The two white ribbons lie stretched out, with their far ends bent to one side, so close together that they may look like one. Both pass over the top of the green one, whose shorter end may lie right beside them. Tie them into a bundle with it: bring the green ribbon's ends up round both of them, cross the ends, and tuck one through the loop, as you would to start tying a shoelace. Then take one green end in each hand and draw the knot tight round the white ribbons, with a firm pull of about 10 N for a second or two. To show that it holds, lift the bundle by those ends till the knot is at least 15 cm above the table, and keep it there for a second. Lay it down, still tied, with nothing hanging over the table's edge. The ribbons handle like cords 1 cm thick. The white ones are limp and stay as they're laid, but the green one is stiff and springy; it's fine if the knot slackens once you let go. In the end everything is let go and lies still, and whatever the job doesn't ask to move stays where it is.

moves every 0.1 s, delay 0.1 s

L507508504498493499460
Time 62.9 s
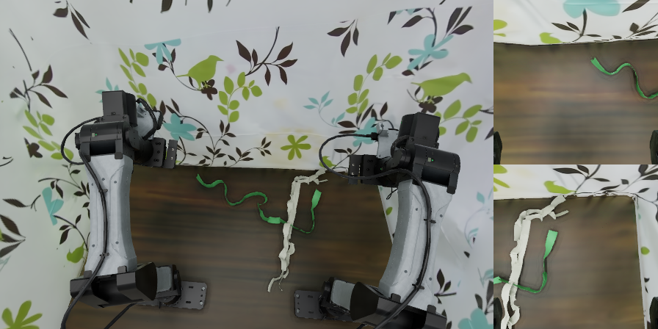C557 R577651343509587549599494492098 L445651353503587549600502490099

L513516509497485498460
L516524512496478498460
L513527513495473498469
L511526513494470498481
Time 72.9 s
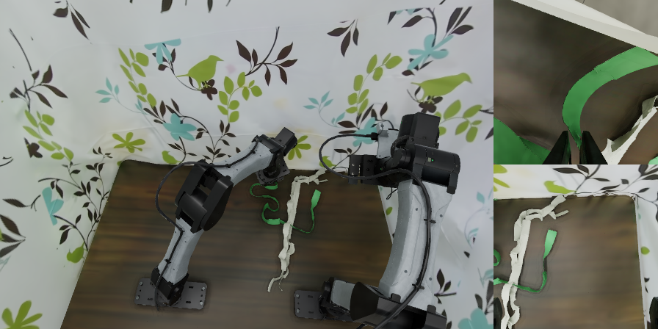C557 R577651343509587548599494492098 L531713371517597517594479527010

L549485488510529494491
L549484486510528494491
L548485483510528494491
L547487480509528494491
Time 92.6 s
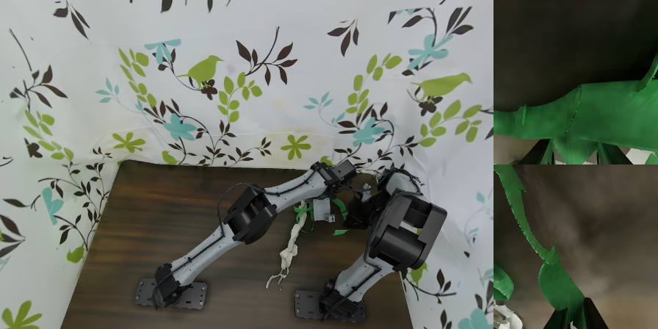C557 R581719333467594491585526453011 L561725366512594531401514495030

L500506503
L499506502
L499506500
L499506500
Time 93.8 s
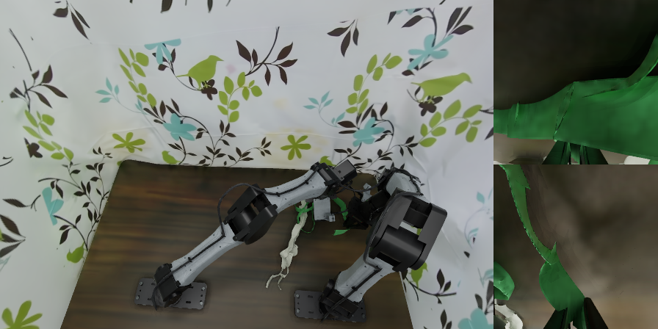C557 R581719333467594491585526453011 L561725367512593534401515495010

L499502498498500500492
L499500497496500498492
L499499496495500495492
L500495494491500491492
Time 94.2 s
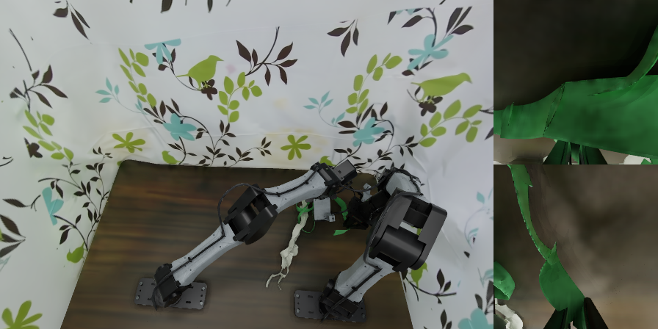C557 R581719333467594491585526453011 L561725367512593534401515495010

L500492492488501487492
L501488491484501483492
L501484489481501480492
L501481487479501479492
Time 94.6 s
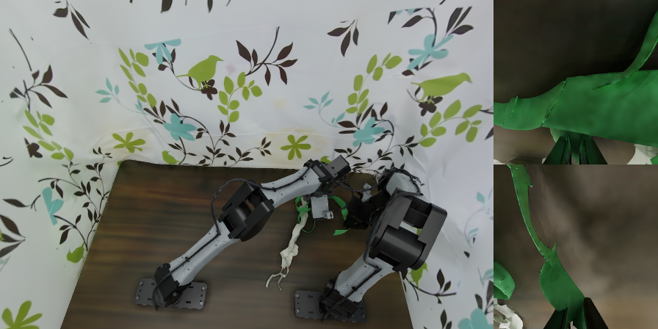C557 R581719333467594491585526453011 L561726367522594525403525493010

L502478485478501479492
L502475483478501480492
L504472483478501479492
L505469483478501479492
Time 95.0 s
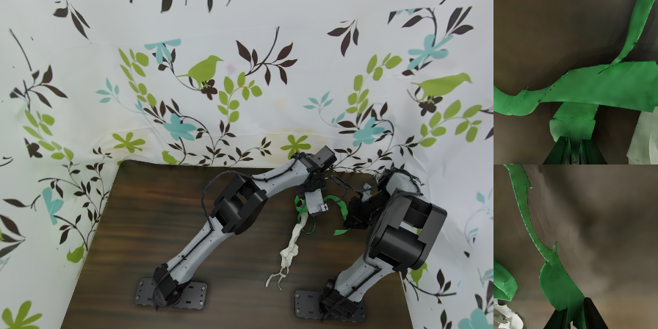C557 R581719333467594491585526453011 L561726366538592506409538486010

L506466484477501479492
L506464484477501478492
L507462486478500477492
L505462487478500478492
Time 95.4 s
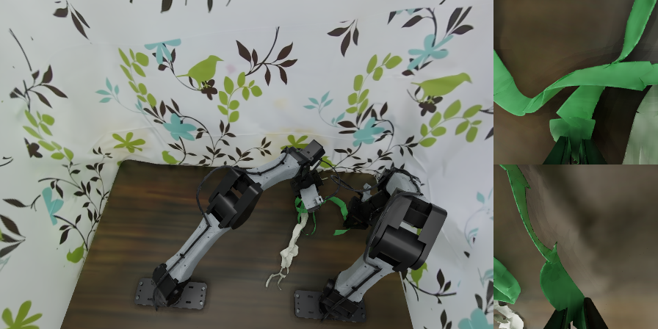C557 R581719333467594491585526453011 L561726362552584485415548476010

L507459490479500477492
L508460493485500482492
L507466495491500487492
L507470496496500491492
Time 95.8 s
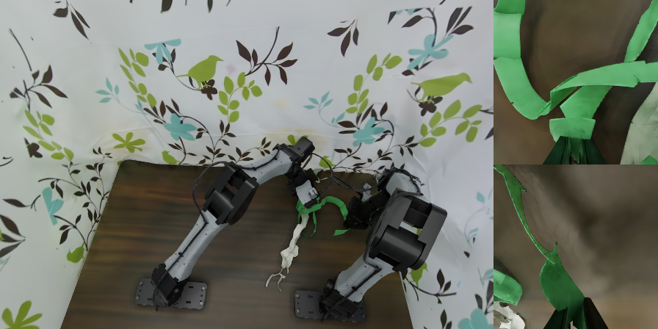C557 R581719333467594491585526453011 L561723359563572470423553465010

L506473498498500493492
L504475500499500494492
L504475500500499495492
L503477501500499495491
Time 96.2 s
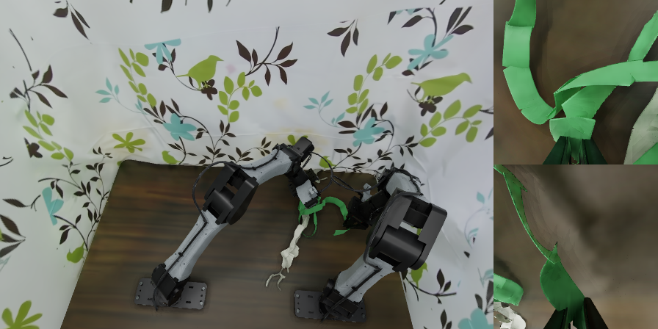C557 R581719333467594491585526453011 L562722358565569467424554464010

L502478502501499496492
L502479503502500497492
L501481503503500497492
L501485503503500498492
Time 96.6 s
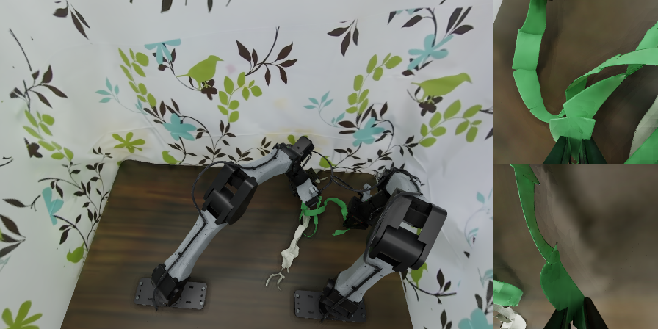C557 R581719333467594491585526453011 L562720357567567467426555462010

L501491502
L500498502
L500502501
L500502501
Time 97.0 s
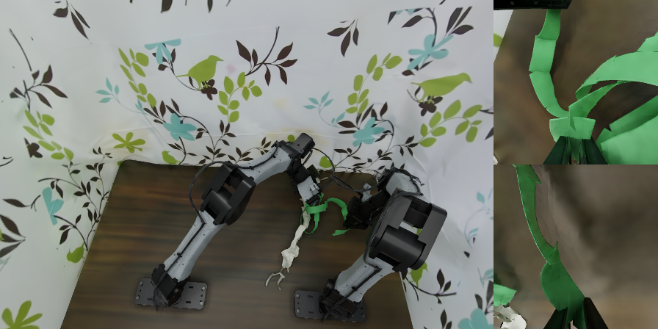C557 R581719333467594491585526453010 L563716358568566468427557463010

L500502501
L500502501
L500501501
L500501502
L500501502
L500502502
L500504500
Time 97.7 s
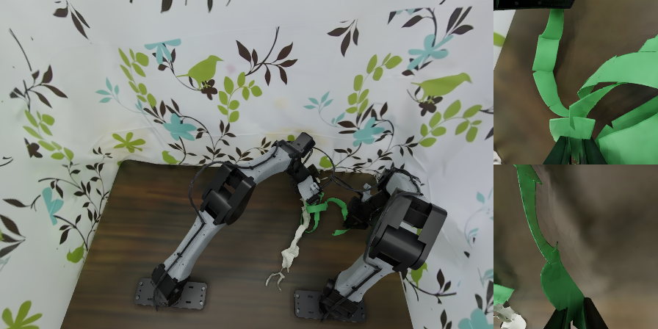C557 R581719333467594491585526453010 L563715358568566468427558464010

L500504500
R504500503500501501490 L500507501506500505492
R507500507499503501490 L500511502512499509492
R510501510499504501490 L501513502517499512492
